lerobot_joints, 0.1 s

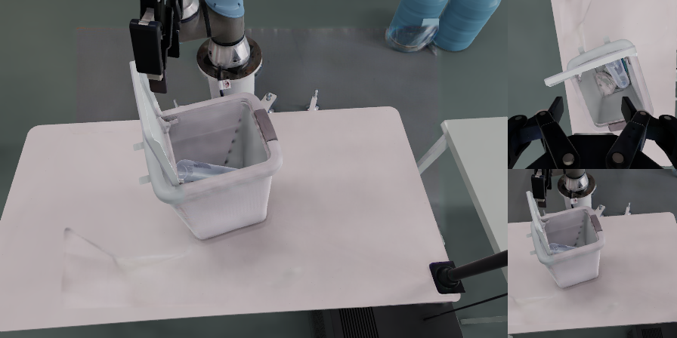R joints 130 -102 -50 -111 80 108, 550 226 529, 22 -5 -97, -91 -37 -19, 77. Camera 795 474 858, -42 -20 -89, -42 91 -1
{"j1.pos": 129.6, "j2.pos": -101.8, "j3.pos": -49.7, "j4.pos": -110.8, "j5.pos": 79.8, "j6.pos": 108.2, "grip.pos": 88}

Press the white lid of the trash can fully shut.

{"j1.pos": 129.6, "j2.pos": -101.7, "j3.pos": -49.9, "j4.pos": -110.6, "j5.pos": 79.7, "j6.pos": 108.2, "grip.pos": 88}
